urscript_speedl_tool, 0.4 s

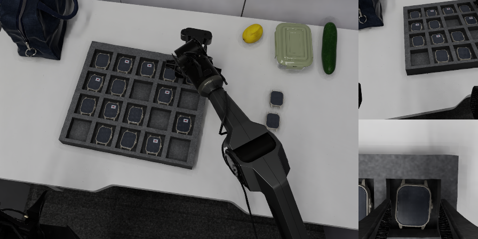R 42 879 473, 9 94 32, 98 -2 -20, 40. L -316 696 120, 20 57 80, 95 10 -31, 100. Camera 936, 0 93 36, 100 0 0

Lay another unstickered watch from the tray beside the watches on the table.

speedl(in_tool([-0.006, 0.002, 0.024, 0.00, 0.00, 0.00]), a=5) # right
rq_move(153) # right
speedl(in_tool([0.000, 0.000, 0.000, 0.00, 0.00, 0.00]), a=5) # left
rq_move(0) # left
